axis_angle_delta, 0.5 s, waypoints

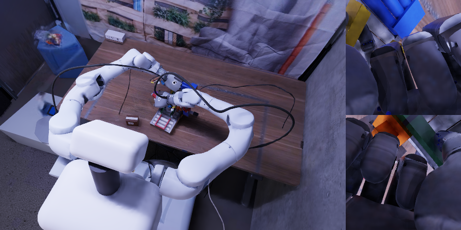R 504 63 78, 41 -3 -91, -18 -98 -5, 13, tips -46 -153 236, -44 -174 236, -19 -136 143, 4 -133 146, 21 -137 140. L 638 43 102, 65 7 -75, 4 -100 -5, 10, tips -76 156 213, -76 175 214, -35 142 113, -14 142 110, 7 145 107. Camera -170 -242 1221, 48 18 -86, 34 -94 0

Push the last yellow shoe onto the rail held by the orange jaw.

right position: 0.2 0.1 0.1; rotation: 0.28 -0.78 -0.56 0.5; gripper: 0.0; thumb: 0.0 0.0 0.0; index: 0.0 0.0 0.0; middle: 0.0 0.0 0.0
left position: -0.3 0.0 -0.1; rotation: 0.59 0.79 -0.16 0.1; gripper: 0.0; thumb: 0.0 0.0 0.0; index: 0.0 0.0 0.0; middle: 0.0 0.0 0.0
